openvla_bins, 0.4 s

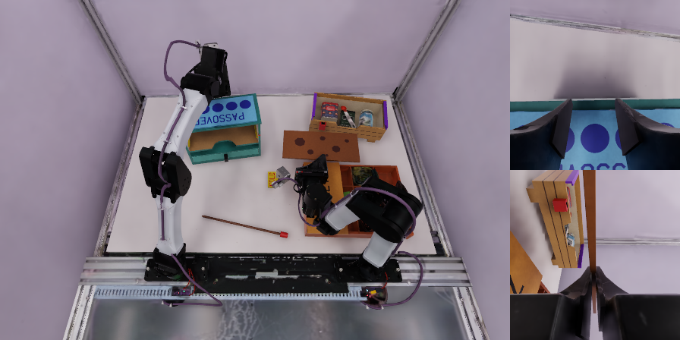R 220 -39 935, 7 -86 50, -4 -51 -86, 6. L -137 -275 963, -9 -38 92, 99 -14 4, 53. Camera 954, -2 -49 -87

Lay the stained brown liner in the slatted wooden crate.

157 106 139 129 131 133 0 128 128 128 128 128 128 152
